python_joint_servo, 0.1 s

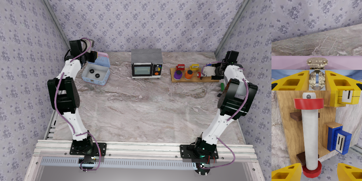R joints -21 112 86 -31 -11 -108, 475 -453 107, 57 -2 -82, 82 2 57, 42. L joints 8 111 90 -15 19 12, 553 327 192, 80 -21 -56, -25 -97 1, 17. Camera -167 13 906, 53 4 -85, 3 -100 -2
right.servo_j([-0.358, 1.953, 1.500, -0.534, -0.193, -1.885])
right.gripper.move(0.042)
left.servo_j([0.140, 1.932, 1.572, -0.265, 0.333, 0.212])
left.gripper.move(0.017)

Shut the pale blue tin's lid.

left.servo_j([0.178, 1.818, 1.346, -0.100, 0.371, 0.206])
left.gripper.move(0.002)
